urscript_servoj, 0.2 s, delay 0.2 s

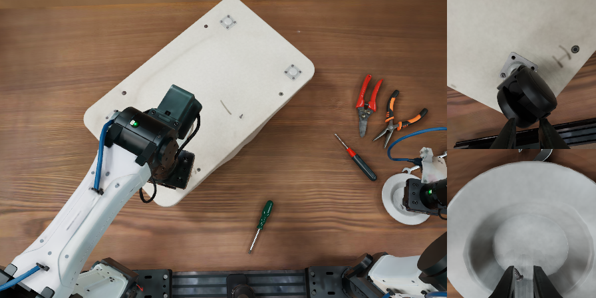R joints -44 92 43 -43 -5 -35, 174 -401 32, 5 8 -100, -17 -98 -9, 13. L joints -31 82 74 -80 -3 -13, 213 137 194, 5 3 -100, -28 -96 -5, 16. Camera 33 26 909, 30 0 -95, -2 -100 -1
servoj([-0.7671, 1.6031, 0.7592, -0.7526, -0.0925, -0.6113]) # right
rq_move(219) # right
servoj([-0.5339, 1.4392, 1.2838, -1.3965, -0.0514, -0.2317]) # left
rq_move(210) # left

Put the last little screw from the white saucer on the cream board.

servoj([-0.7626, 1.6344, 0.7588, -0.7467, -0.1019, -0.6157]) # right
rq_move(221) # right
servoj([-0.5988, 1.3657, 1.2040, -1.0964, -0.0888, -0.1841]) # left
rq_move(211) # left
